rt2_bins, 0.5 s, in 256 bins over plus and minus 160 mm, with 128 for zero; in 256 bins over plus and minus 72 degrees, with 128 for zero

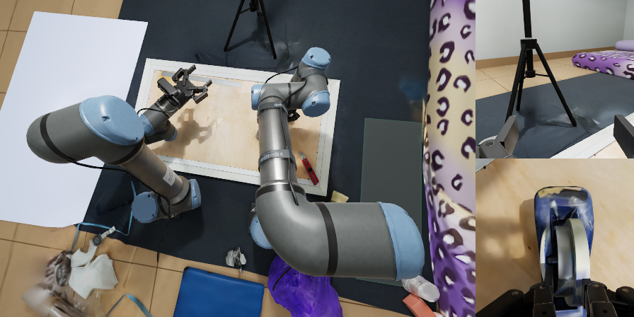R 456 -222 126, -31 22 -93, 58 82 0, 25. L 552 99 257, 82 -58 -6, -58 -82 0, 87. Camera 165 -164 943, 11 11 -99, 17 -98 -9

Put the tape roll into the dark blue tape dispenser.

0 129 128 127 128 128 128 254 128 128 128 128 128 128 0
